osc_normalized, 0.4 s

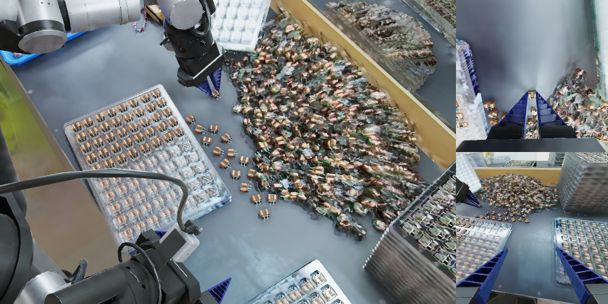R 245 -215 131, 81 12 -57, 13 -99 -3, 103. L 507 155 17, 18 -11 -98, 98 16 16, 19. Camera 115 -467 914, 30 44 -85, 82 -57 0

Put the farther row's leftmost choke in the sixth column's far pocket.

[0.000, 0.000, 0.000, 0.000, 0.000, 0.000, -1.00, -0.001, -0.004, -0.001, 0.000, 0.000, 0.000, 0.81]
